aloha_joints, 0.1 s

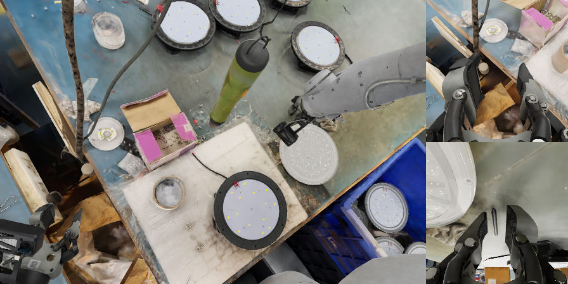R joints 33 -77 -92 -97 -22 -16 16, 384 -381 4, 6 -29 -95, 98 18 1, 22. L joints 85 -12 -65 -101 31 -25 5, 442 302 159, 65 -64 -40, -70 -71 0, 39. Camera 329 166 748, 14 -31 -94, -53 -82 19
[1.477, -0.205, -1.133, -1.761, 0.534, -0.441, 0.095, 0.33, 0.573, -1.349, -1.612, -1.685, -0.389, -0.272, 0.281, 0.18]

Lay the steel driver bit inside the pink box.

[1.477, -0.205, -1.133, -1.761, 0.534, -0.441, 0.095, 0.32, 0.563, -1.344, -1.612, -1.676, -0.395, -0.275, 0.279, 0.17]
